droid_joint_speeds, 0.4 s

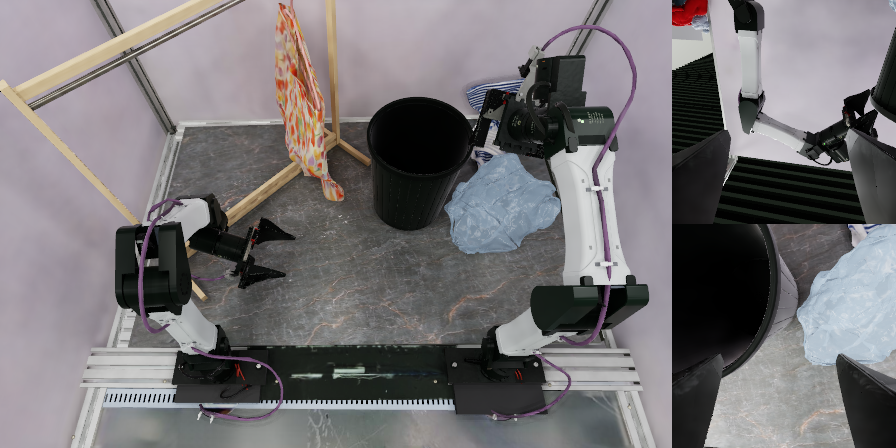R joints 1 89 109 -65 -6 13, 366 -279 338, 71 11 -70, -8 -97 -24, 84. L joints 4 97 54 -80 65 -56, 199 151 174, -17 -92 -36, 98 -17 -4, 84. Camera -178 7 963, 50 4 -87, 0 -100 -4

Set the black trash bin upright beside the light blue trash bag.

done
